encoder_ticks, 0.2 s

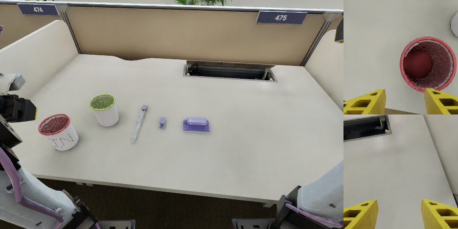R joints -31 92 111 -68 -4 -11, 345 -427 342, 60 -29 -75, -35 -93 8, 43. L joints 50 86 71 -56 21 41, 255 444 164, 48 1 -88, 8 -100 4, 39. Camera -89 33 505, 72 -1 -70, -1 -100 0
1693,3095,3313,1273,2008,1919,43,2620,3024,2855,1415,2289,2518,39

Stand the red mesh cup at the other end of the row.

1691,3092,3332,1272,1987,1914,43,2620,3024,2855,1415,2289,2518,38
